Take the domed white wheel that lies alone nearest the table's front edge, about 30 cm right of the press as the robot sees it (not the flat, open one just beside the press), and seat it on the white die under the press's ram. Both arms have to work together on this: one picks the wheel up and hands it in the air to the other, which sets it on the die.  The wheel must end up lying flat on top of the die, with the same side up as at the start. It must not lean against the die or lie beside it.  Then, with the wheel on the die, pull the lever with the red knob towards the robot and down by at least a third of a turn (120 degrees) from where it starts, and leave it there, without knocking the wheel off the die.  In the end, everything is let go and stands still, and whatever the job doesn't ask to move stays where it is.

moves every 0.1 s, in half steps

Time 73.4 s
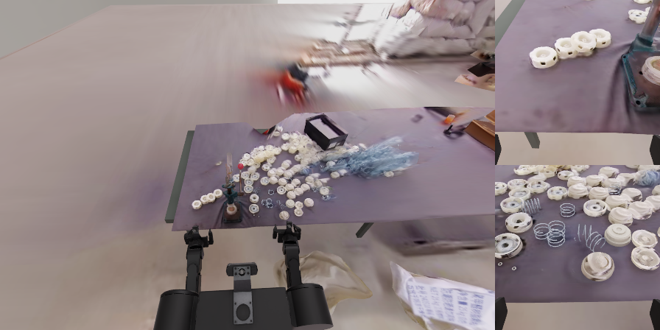C546 R549772397498535593600501502099e563785282 L433775391496538592600498505099e427785274

R503508512488496497486 L510504502502502500485
R503516524476492495486 L524510505506506500485
R510514548470488491493 L538518508508508500493
R513516559464484488500 L550534508504512498500
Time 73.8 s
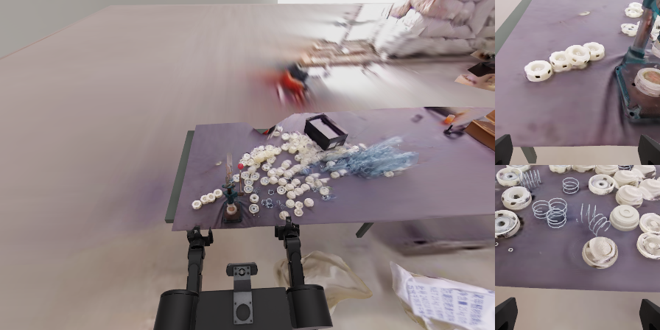C546 R550776401494553585600498508084e567783291 L436773393499531595600498501083e428785274

R515524561459482486500 L556544507502512498500
R513530559457484486500 L554544504504510498500
R513530561458484488500 L556542505504512498500
R511532559456484488500 L554542504504512500500
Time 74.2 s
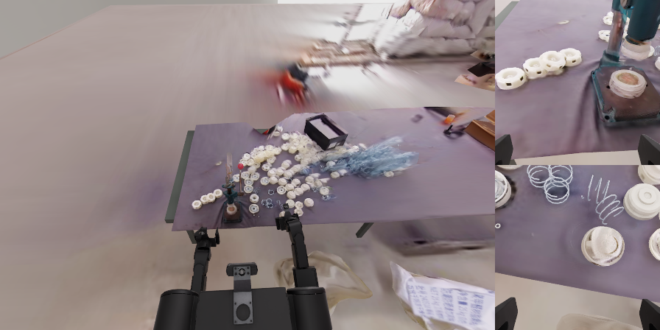C546 R551781412490576564597494522084e575777311 L445777395506523597600498494083e430786274

R517534557455486486500 L552542504504510500500
R515534557454484488500 L556544505504512498500
R517536557454484488500e529426605 L556542505504512498500
R522536555453486486500e525416605 L552542504504512500500
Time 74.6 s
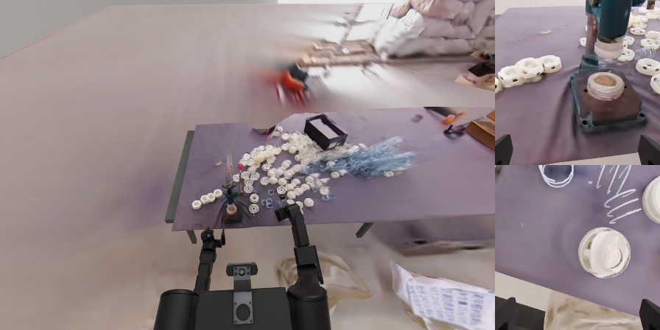C546 R552786422489591540594496535084e578767329 L453781397512516598599499488083e431786275

R530538551453486482500 L554538506506512500500e499500512
R522536551452488488500 L556538509506512500500
R516536537458492490500 L546534508502510502500
R507530524466494492500e483418573 L530524511502506502500
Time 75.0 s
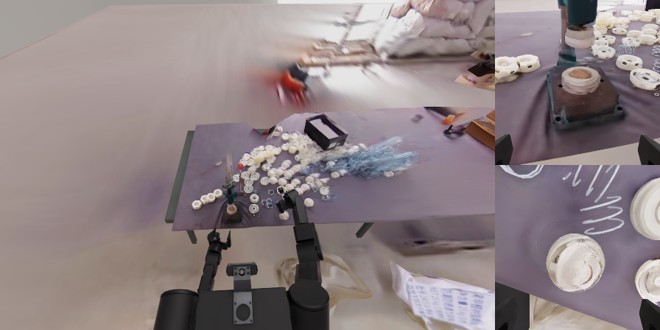C546 R557790433497599510589498545084e578748350 L462787397519511598598499481083e431786276

R498526506480496497500e490452540 L522506509
R506516496490500496500 L516504507
R502508494 L512502505
R500506496 L512502505
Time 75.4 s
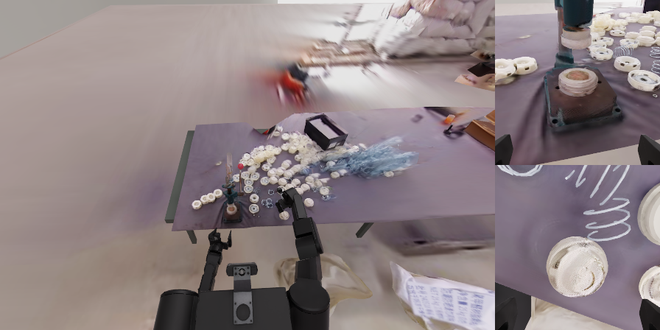C546 R557792433498600505589500546084e577743354 L463787398520510597598500480083e432786277

R500506496 L512502505
R500506496 L512502505
R498504496 L510500504
R498504498 L504500502
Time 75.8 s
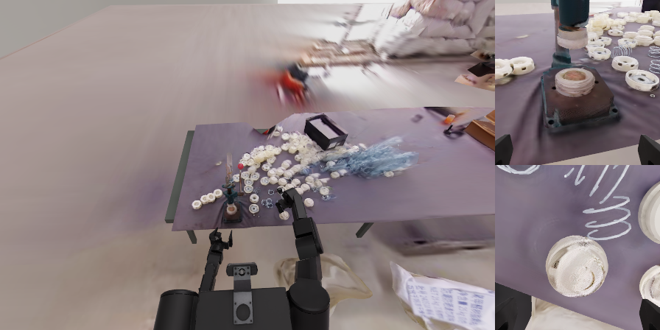C546 R557793433498600504589500546084e577743354 L464787398520511597598500480083e432786277

hold
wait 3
R498518498
R498534496
R502550494
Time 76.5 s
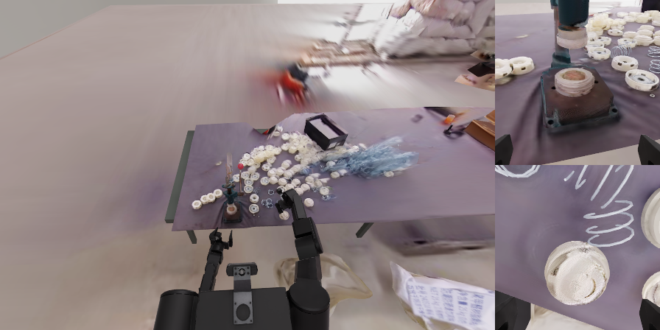C546 R557796434497600506589500546084e577743354 L464788398520511597598500479083e432786277

R502560494
R502556490
R502544492
R502526498
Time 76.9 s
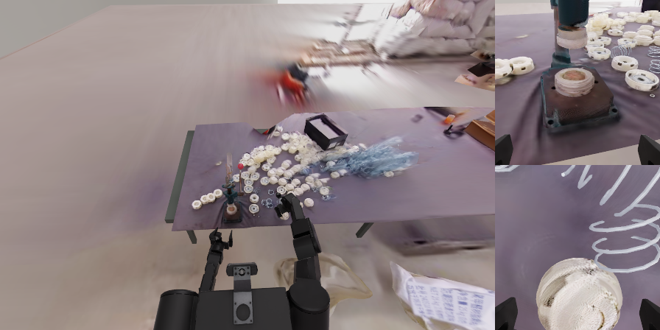C546 R557805433497600505589500546084e575743355 L464788398520511597598500479083e432786277

R504520496
R502508500
R502504502
R500498504e504486508
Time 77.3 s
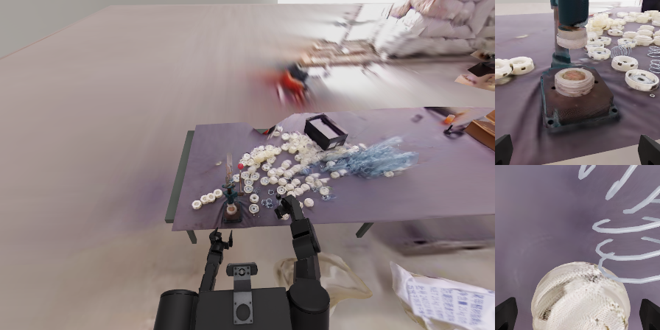C546 R556809432497600503589502546084e574743355 L464788398520511597598500479083e432786277

R500496504e504486506
R512490509
R512490509
R512490509
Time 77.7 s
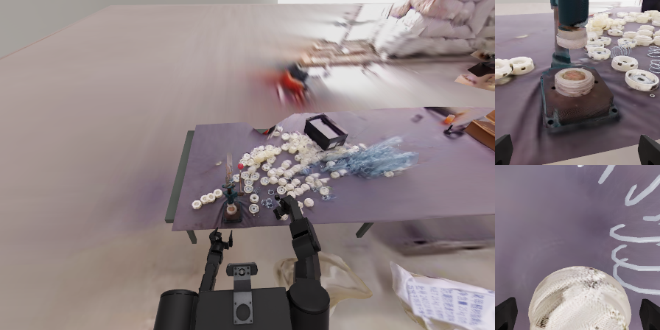C546 R555809432498600502588500547085e574742356 L464788398520511597598500479083e432786277

R508490506
R508492504
R506496502
R502496502
